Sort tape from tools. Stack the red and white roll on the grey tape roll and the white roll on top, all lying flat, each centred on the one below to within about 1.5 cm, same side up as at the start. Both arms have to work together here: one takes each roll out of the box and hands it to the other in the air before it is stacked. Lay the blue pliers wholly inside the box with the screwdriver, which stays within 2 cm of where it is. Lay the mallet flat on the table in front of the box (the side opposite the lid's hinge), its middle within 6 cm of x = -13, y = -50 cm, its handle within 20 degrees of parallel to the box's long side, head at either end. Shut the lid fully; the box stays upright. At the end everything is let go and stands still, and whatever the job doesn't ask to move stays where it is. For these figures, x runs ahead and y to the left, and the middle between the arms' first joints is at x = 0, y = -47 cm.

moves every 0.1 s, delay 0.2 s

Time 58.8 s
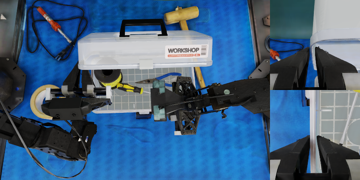C578 R526649270467594498498501600007 L468619297496507600600501504002

L502501497
L502500497
L502500497
L502501497
R500500501500500500531 L502500498499501499528
R500500501500500500531 L502500498499501499528
R499499500501499500522 L501500498500501500520
R500499497501498500505
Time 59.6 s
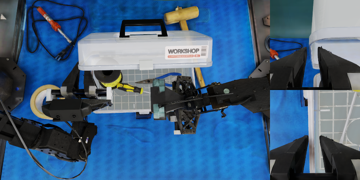C578 R526649271467594498500502600023 L468619296497508600600500503017

R500499496 L499499502
R500499496 L499499502
R500499496 L499499502
R500491496 L500499488497499500500
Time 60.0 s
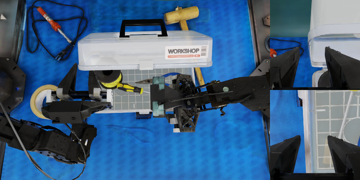C578 R526649271468595499500501600036 L469620295498508600600500502029

R499483496 L501500473493499500500
R499477495 L503493465487500500500
R500473495 L504485464482500500500
R509476494500503501500 L505472480480500499500
